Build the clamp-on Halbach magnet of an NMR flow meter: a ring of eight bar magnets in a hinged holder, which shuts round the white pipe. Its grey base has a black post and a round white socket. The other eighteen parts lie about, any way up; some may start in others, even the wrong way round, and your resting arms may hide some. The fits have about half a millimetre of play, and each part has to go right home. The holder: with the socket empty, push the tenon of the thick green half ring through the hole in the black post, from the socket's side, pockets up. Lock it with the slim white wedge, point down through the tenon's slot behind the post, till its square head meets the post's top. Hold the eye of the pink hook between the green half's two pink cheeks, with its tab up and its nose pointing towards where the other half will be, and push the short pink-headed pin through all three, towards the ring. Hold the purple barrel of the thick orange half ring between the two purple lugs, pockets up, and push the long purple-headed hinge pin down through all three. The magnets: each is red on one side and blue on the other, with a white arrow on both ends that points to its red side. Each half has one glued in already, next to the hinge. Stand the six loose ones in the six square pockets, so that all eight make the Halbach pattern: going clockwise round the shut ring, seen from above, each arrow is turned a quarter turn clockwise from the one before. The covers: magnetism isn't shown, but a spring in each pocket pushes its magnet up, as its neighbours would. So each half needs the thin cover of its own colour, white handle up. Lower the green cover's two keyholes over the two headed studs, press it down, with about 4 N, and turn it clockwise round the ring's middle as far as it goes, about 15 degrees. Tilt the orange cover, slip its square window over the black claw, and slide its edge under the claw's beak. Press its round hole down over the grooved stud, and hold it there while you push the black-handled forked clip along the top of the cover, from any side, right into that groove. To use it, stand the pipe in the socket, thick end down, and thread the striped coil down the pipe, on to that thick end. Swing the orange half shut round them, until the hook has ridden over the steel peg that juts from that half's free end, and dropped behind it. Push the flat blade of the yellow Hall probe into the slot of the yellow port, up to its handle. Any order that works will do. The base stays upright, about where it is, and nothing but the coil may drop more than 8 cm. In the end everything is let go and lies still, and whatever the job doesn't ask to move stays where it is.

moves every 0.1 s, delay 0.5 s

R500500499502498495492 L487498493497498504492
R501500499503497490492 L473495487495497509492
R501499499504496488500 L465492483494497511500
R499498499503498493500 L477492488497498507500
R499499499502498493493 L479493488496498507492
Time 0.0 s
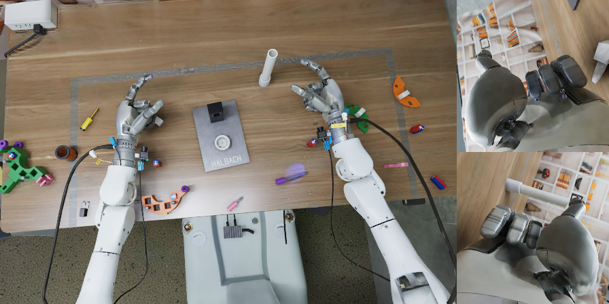C580 R542690333408500540464454419096e596662195 L448686322586483549464548580095e419662178

R499500498503496490493 L474495485494497509492
R501499498504496488500 L465492483494496511500
R499498499503497492500 L478492488497498507500
R498499498503497492493 L478494488496498507493
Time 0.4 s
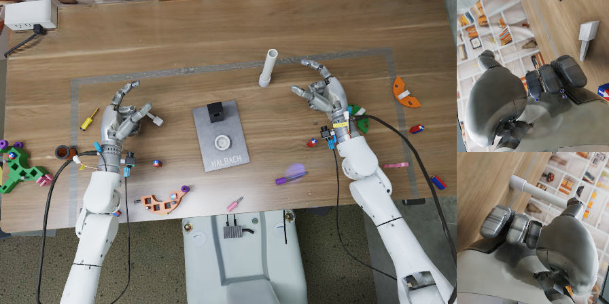C580 R543690333408511537462462416089e599661195 L438684317585496553455549575087e411658171

R499500498503497490493 L473495485495497509493
R501499499504497489500 L465492484494496512500
R499499499503497493500 L477493489496498508500
R499499499502497492493 L478494489496497507496
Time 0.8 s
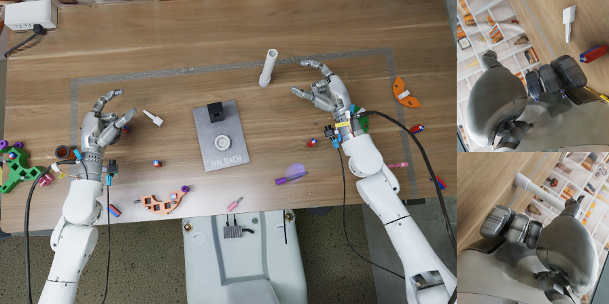C580 R543689332408522534461471413081e602658196 L427682312582510556447548569079e402651164

R499500498503496489493 L473496485494496508500
R500498498504496488500 L466494483493496511500
R499499499503498493500 L478493490496498508500
R499500499503498492494 L478496490496496507500
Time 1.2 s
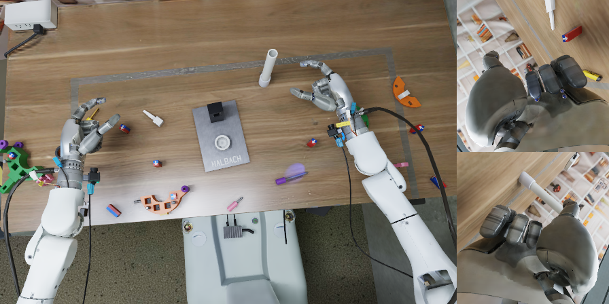C580 R544690332410531531461479410074e605656197 L418681308578523558439547564072e396644159

R499500497503496489494 L473499486494495508500
R500498498504495488500 L466498483492494510500
R500498498504495488500 L466497484492493509492
R500500496504495488500 L467499485492493509492
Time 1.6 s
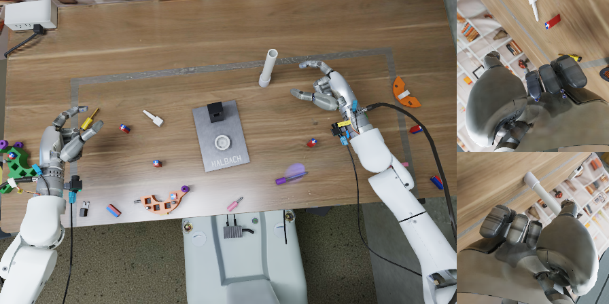C580 R544689331414543529463489408067e609653198 L406679302571537559430543557068e390635155

R500500496504495488500 L469500486493493508500
R500500495504494488493 L469501486493492508500e499497496
R500500494504493488493 L468504485492491508500e500499498
R501500494503494489500 L472503488493492507500
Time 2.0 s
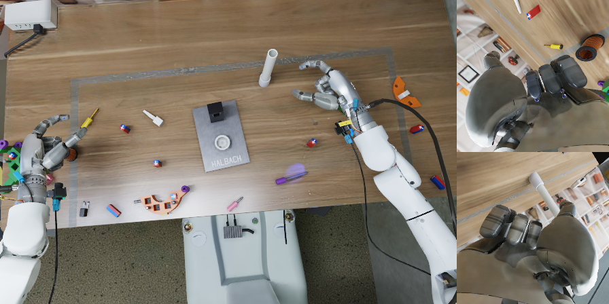C580 R544689330421555527467499405061e612650199 L394680296561551561421540546064e388629152

R501500493504493489500 L473504489493492507494
R501501492504491488500 L471506488492490507494
R501500493503492490500 L474505490493491506500
R503500492503492490492 L475506490492491506500e501507510
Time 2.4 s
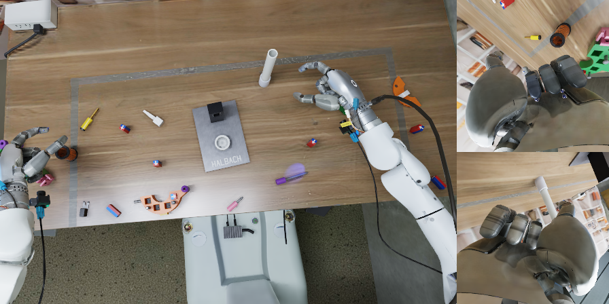C580 R545690329429565525474509404056e615647200 L383682291549563560413535534060e387625150

R503502489503491488492 L471509488491490506500e502510513
R503501491503492490500 L476508491494491505500
R502500490503491491500 L475508491494491505500
R504502487503489489500 L472512488491489505500
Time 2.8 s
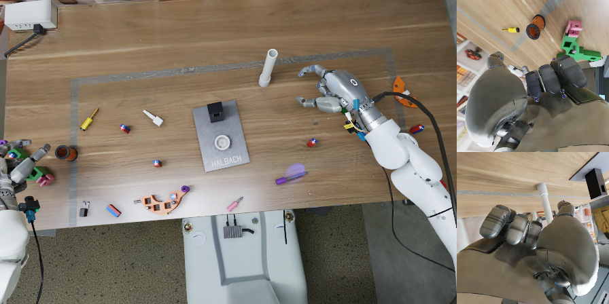C580 R546690326438576521488517402054e618642201 L370685286534574558406529517054e386625153

R505502490502491491500 L475510490492490505500
R505502490502491492492 L476509492493491505500
R506504486502489490492 L473512489492489505500
R506503488501490491500 L476511490493490505500
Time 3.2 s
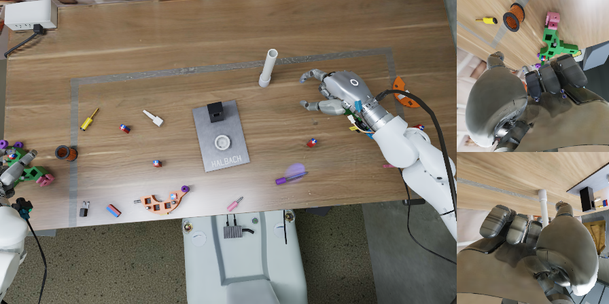C580 R547690322448583518503523403046e621638202 L360688281520582553403522502054e387627158

R506502488501490492500 L477511491493491505500e503505522
R506503485501488491500 L472512489492489505500e504505525
R507503488501490492500 L474510490492490505500
R507502486501488492500 L488505497496495502500
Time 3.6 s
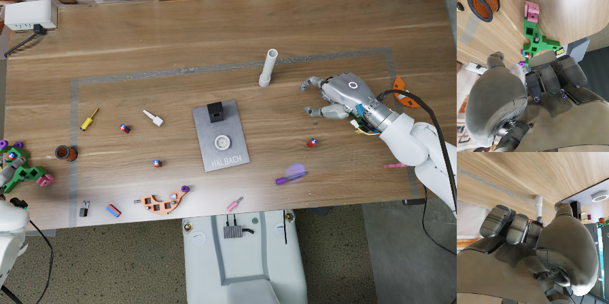C580 R549691316457589514520524405037e623634204 L348692276505589545402513485054e388630165

R509504482501485490500 L498502501
R510504480501484488500
R510503481501484488500
R509502482501484490500
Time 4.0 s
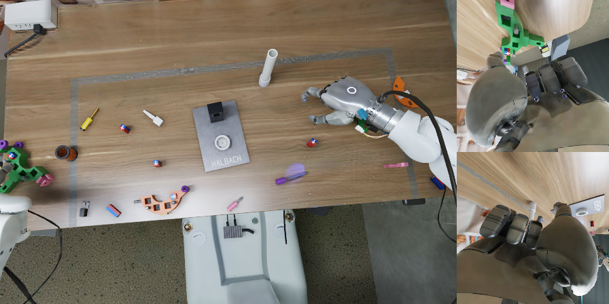C580 R551692312465593510535522409037e624631205 L339696272494593537404505473054e389632172

R508501485501487492500
R506501488501490493500
R503501493501494496500
R503501494500495496500
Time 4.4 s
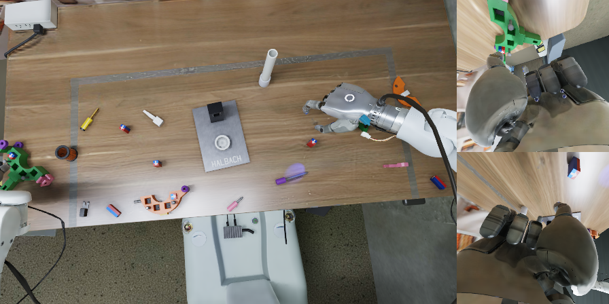C580 R554694303480598504559516421037e624627209 L337697272492594535405503470054e390633175

R503502494500495496500
R503502493501495496500
R503502493501495496500
R502501493500494496500
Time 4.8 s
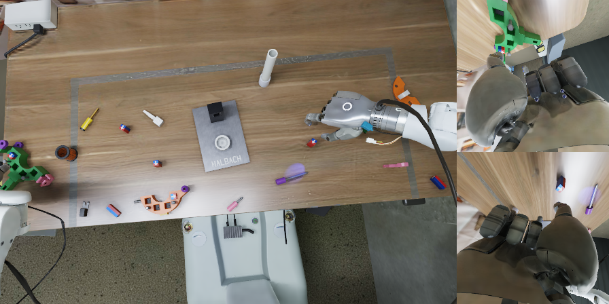C580 R556694298488599503571511430037e623625212 L337697272492594535405503470054e390633175

R502501493500494496500
R502501496500497498500
R501501498
hold
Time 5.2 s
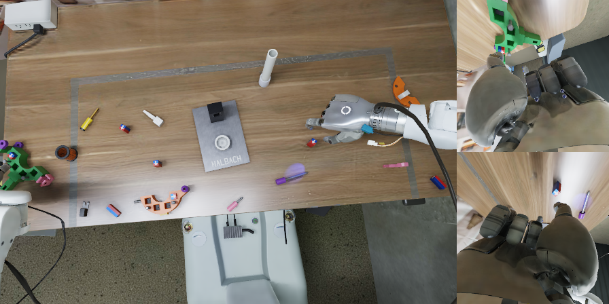C580 R558695295494600503576507436037e623624213 L337697272492594535405503470054e390633175

hold
hold
L500514504
L500526508
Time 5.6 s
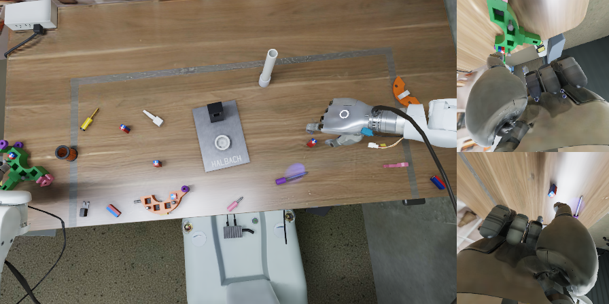C580 R558695293496600503579505439037e623624214 L337697272492594535405503470054e390634175

L502527507
L501522506
L499517507
L500517506
L501515505
L500510503
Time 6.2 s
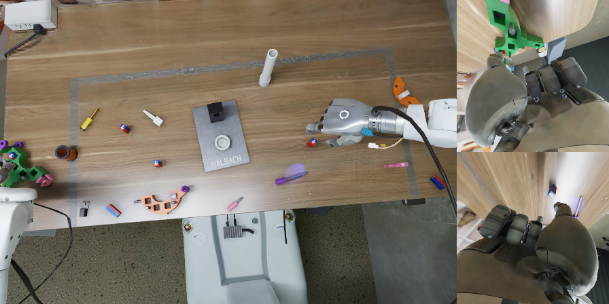C580 R558695293497600503580505440037e623624214 L337704274493594534405504470054e391635177

L500508503
L499506503
L500507503
L500507503
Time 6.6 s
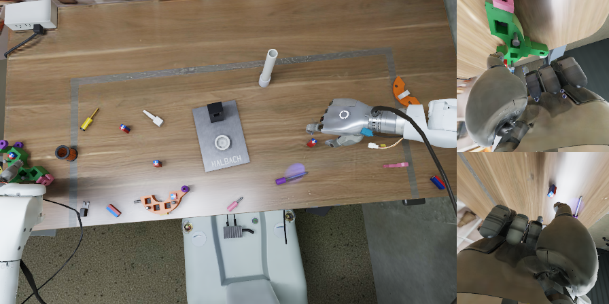C580 R558695293497600503580504440037e623624214 L337710277492594534405503470054e393637180

L500507503
L500506503
L500503502501500500466
L500501501501500500466
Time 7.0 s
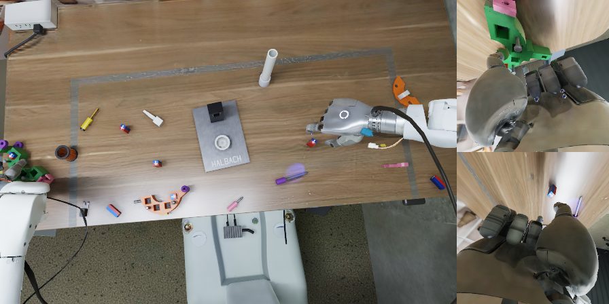C580 R558695293497600503580504440037e623624214 L337713278492594534405503470054e394638182

L500500500500500500490
L500500500500500500490
L500500500500500500490
hold
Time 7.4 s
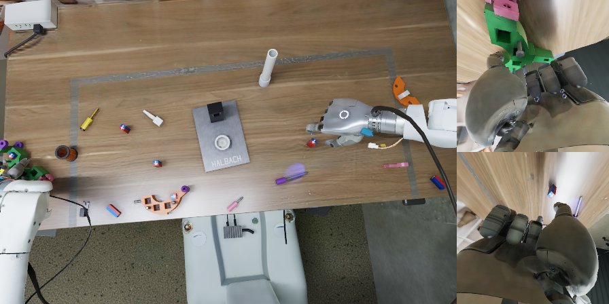C580 R558695293497600503580504440037e623624214 L337715278492594534405503470043e395639183

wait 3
L504487500502502500490
L509474501503505500490
L517471504507511501490
L523473507510516501490
L531482504510519500490
L532485503509519500490
L531484503509519500490
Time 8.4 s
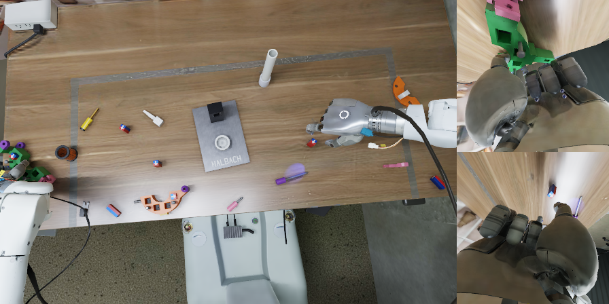C580 R558695293497600503580504440037e623624214 L340713278496593536404506473032e393637178

L531483504510519500490e496486466
L531483504510518501490e501494467
L531485502510517499490
L531485503510518499490
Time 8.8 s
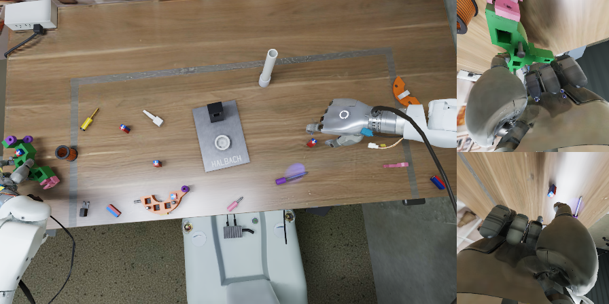C580 R558695293497600503580504440037e623624214 L351705280506587548400509497032e388630165

L530483505510518499490
L530484504509517499490e505506480
L529484504509517500490e507510482
L530484505510517499490
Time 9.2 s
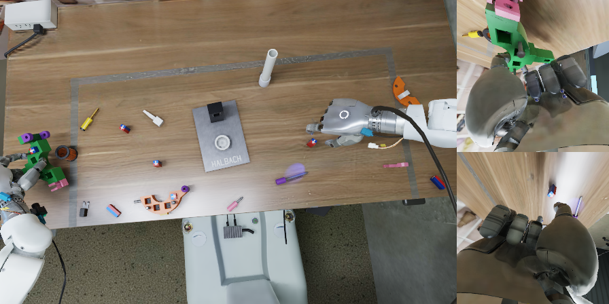C580 R558695293497600503580504440037e623624214 L364700281520580556403508523032e386624153

L531484505510518500490
L518491503506510500490
L520495502504510500490
L528491504505514501490e503510502
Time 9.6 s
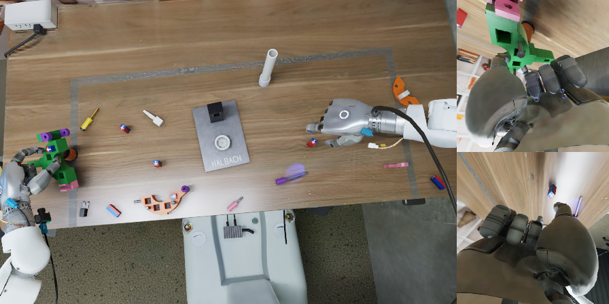C580 R558695293497600503580504440037e623624214 L377695282536573558413504549032e387623146

L525490505505512501490e504511501
L523490505505510500490
L529491505505513502490
L530492505504513502490
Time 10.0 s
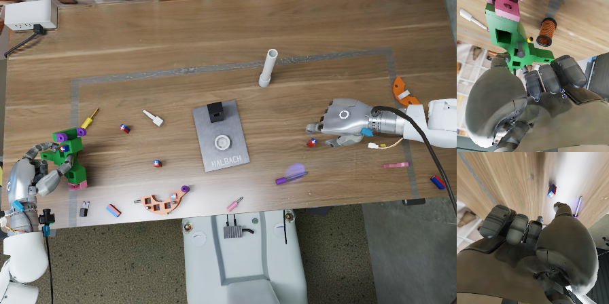C580 R558695293497600503580504440037e623624214 L387692283547567557423499564032e388626144

L529494505503512502490
L533495504503512504490e502508508
L536495504503513504490e502509507
L536494504502511503490
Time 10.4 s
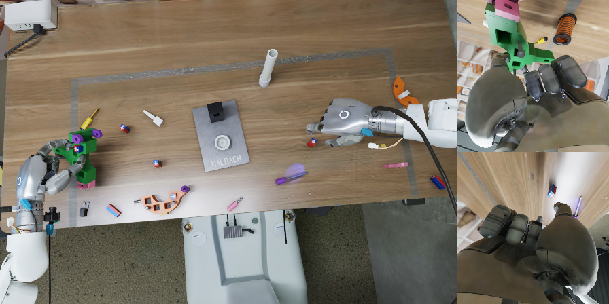C580 R558695293497600503580504440037e623624214 L399689284556565551437494577032e389628146

L537496504501511505490
L540498503500512506490
L528496503501508503490
L527497503500507504490e502506504
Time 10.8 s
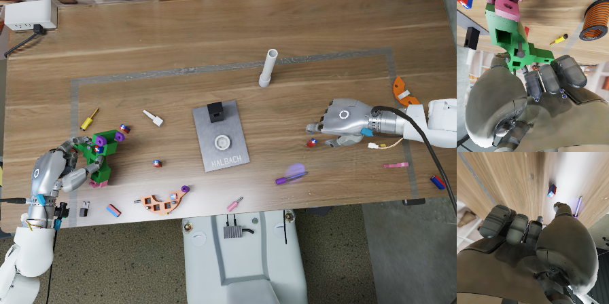C580 R558695293497600503580504440037e623624214 L411689284561567542451489587032e388629149

L532500502499508506490e502507505
L540497503500510506490
L528494504501507504490
L529497502500507504490
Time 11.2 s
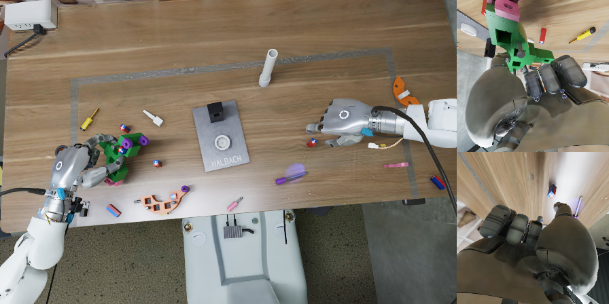C580 R558695293497600503580504440037e623624214 L424690284561571534464486592032e389631152

L533500502499508506490
L541500502499510506490
L529497502500507504490e503508508
L529497502500507504490
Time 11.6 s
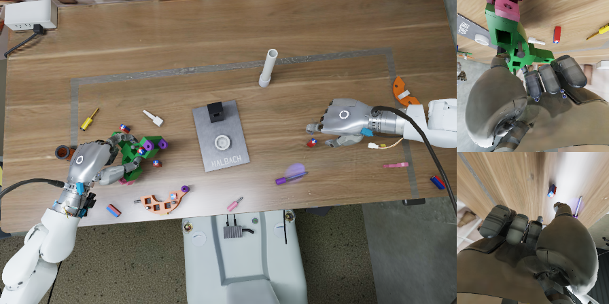C580 R558695293497600503580504440037e623624214 L436692284558577526476486596032e389632155

L533499502500508505490
L541498503500510506490
L530497503500507504490
L530496503500507504490
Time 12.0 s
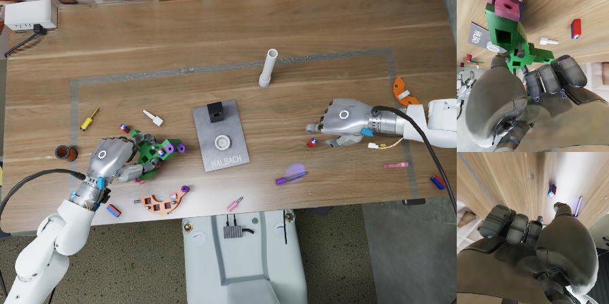C580 R558695293497600503580504440037e623624214 L446694284554582519486487598032e389633158

L533500502499508506490
L542499501499510506490
L531496502500507503490
L530496503500507503490
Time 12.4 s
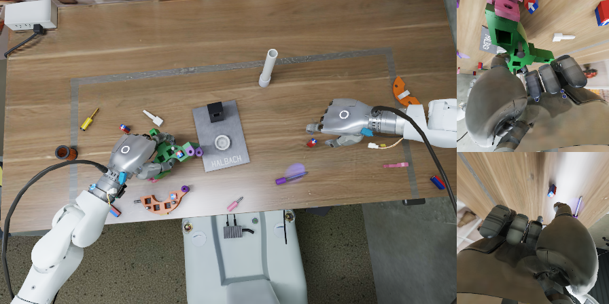C580 R558695293497600503580504440037e623624214 L459696284548587511499488599032e391637163

L533500502499508506490
L541500501499510506490
L531496502500507503490
L529497503500506503490
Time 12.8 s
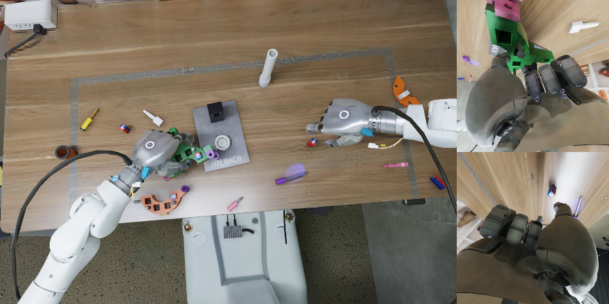C580 R558695293497600503580504440037e623624214 L471697283542591504510491599032e394641170

L527500503500507505490
L530499502499507504490
L524499503500506503490
L519499503500504503490
